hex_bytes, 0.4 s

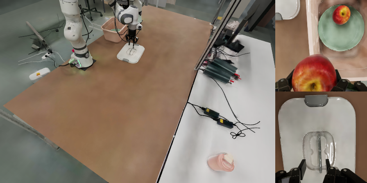R -14 772 1173, -2 100 -1, 93 1 -36, 44. L -89 645 1537, 2 100 1, -92 1 39, 76. Camera 868, 5 80 59, 100 -6 0

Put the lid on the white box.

8047FC7FC7FF8168027DDA39A7B8F6800808D4A972
